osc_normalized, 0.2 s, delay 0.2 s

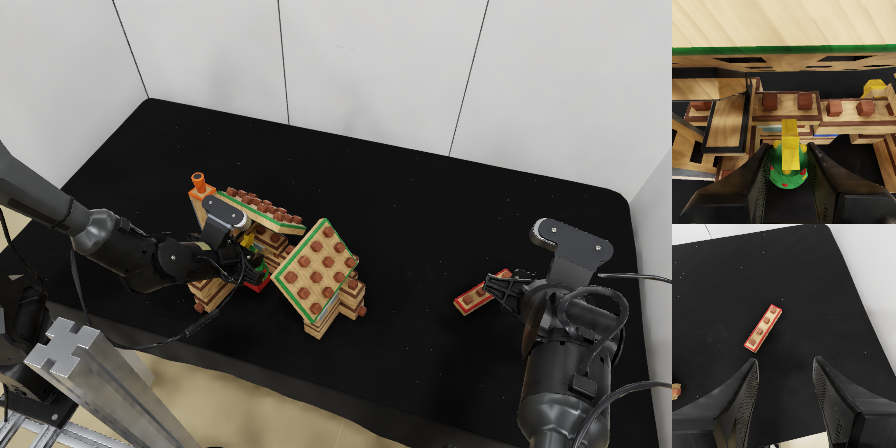R 233 -345 225, 66 -10 -75, -16 -99 -1, 46. L 250 94 98, 68 -17 -71, -25 -97 0, 30. Camera -133 -193 736, 60 20 -77, 32 -95 0

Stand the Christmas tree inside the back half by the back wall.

[0.000, 0.000, 0.000, 0.000, 0.000, 0.000, 0.08, 0.001, -0.001, -0.015, 0.006, -0.008, -0.001, 0.45]
